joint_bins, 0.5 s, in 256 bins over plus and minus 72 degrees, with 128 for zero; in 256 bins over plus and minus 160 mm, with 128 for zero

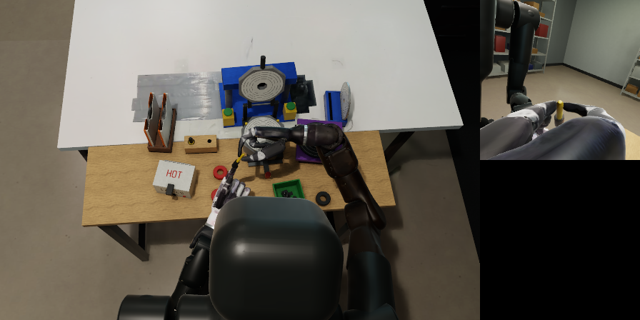R joints -55 -17 22 19 23 2 58, 388 52 257, -71 71 -5, 69 70 21, 6, tips -19 91 179, -20 120 189, -27 87 128, -44 92 126, -64 97 121. L joints 1 1 -20 -19 -76 6 3, 371 70 200, 32 -21 93, 90 -25 -36, 32, tips -2 101 164, -4 156 169, 13 111 115, 30 104 112, 46 110 111. Camera -16 42 1180, 40 1 -92, 5 -100 1

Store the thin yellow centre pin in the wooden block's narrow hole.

128 128 128 128 128 128 128 0 128 128 128 128 128 128 128 128 128 128 128 128 128 128 128 125 128 129 127 127 128 131 87 128 128 128 128 128 128 128 128 128 128 128 128 128 128 128
